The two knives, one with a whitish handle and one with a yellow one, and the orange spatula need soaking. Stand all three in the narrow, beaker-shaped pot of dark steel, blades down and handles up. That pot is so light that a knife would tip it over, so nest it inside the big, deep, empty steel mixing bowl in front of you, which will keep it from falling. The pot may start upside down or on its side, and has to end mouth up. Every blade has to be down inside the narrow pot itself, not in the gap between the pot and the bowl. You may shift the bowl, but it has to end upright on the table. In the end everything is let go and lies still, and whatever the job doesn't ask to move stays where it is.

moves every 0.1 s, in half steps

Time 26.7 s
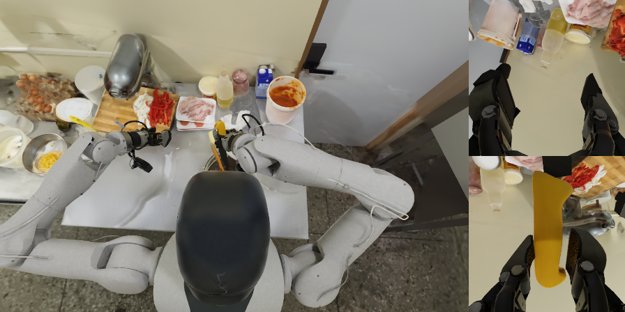C570 R487700344457573553416488448035e590653283 L433721354557566549419534548070e360674253

R488494497507494490490
R494496498
hold
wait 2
R508504505501492508490
R513510509501486516490
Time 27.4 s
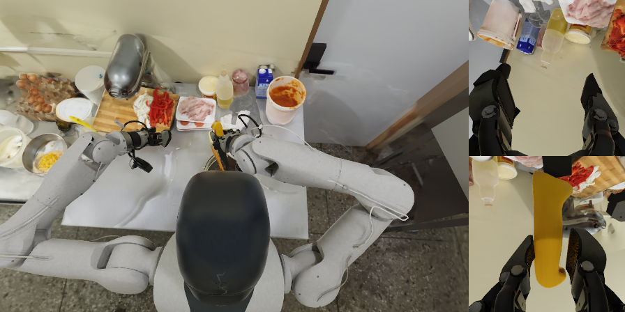C570 R486699343453571552419489442035e590653283 L433721354557566549419534548070e360674253

R518550501497492512490
R513580489
R504598476
R503596478
R501592478
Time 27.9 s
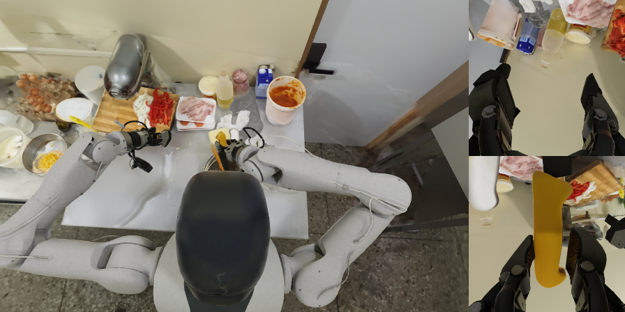C570 R488716341449569551421486440035e595662284 L433721354557566549419534548070e360674253

R501588478
R497574482494500498490
R497562486490500495490e487510515
R491552491488498495490e477500518
R486552495486498493490
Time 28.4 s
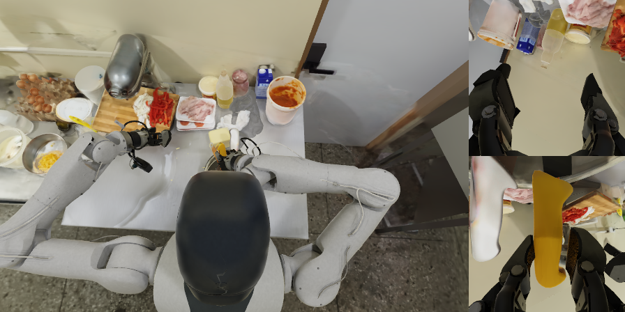C570 R487733338451573547421485441035e593667288 L433721354557566549419534548070e360674253

R486544497486500493490
R486538495488500493490
R492520497494500496527
R498508498496500500527
R500502500498500500524
